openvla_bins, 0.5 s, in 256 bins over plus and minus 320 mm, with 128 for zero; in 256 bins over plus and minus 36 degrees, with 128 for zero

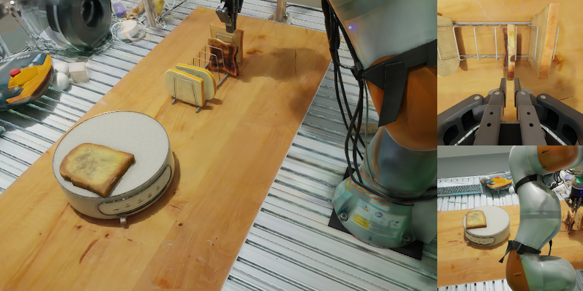R 37 -347 1088, 4 67 74, 48 -66 58, 13. Camera 744, -4 -67 -74

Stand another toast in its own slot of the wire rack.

128 134 135 129 138 140 86
